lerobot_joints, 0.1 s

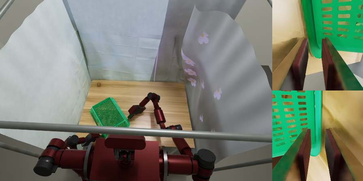R joints 143 -102 -99 -33 43 102 -16, 421 19 34, -41 58 -70, 40 -58 -71, 16. L joints -63 -119 80 -143 -27 104 -11, 233 248 26, 34 -64 -69, 31 -61 73, 15. Camera -97 -39 1393, 51 1 -86, 5 -100 2
{"right_j1.pos": 143.4, "right_j2.pos": -102.1, "right_j3.pos": -98.6, "right_j4.pos": -33.1, "right_j5.pos": 42.9, "right_j6.pos": 102.5, "right_j7.pos": -16.2, "right_grip.pos": 17, "left_j1.pos": -63.2, "left_j2.pos": -119.2, "left_j3.pos": 79.9, "left_j4.pos": -143.2, "left_j5.pos": -26.9, "left_j6.pos": 104.0, "left_j7.pos": -11.1, "left_grip.pos": 16}

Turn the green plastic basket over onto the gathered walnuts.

{"right_j1.pos": 143.2, "right_j2.pos": -101.6, "right_j3.pos": -98.4, "right_j4.pos": -34.5, "right_j5.pos": 43.3, "right_j6.pos": 103.6, "right_j7.pos": -16.1, "right_grip.pos": 17, "left_j1.pos": -63.1, "left_j2.pos": -119.3, "left_j3.pos": 79.6, "left_j4.pos": -143.2, "left_j5.pos": -27.9, "left_j6.pos": 105.4, "left_j7.pos": -10.1, "left_grip.pos": 16}
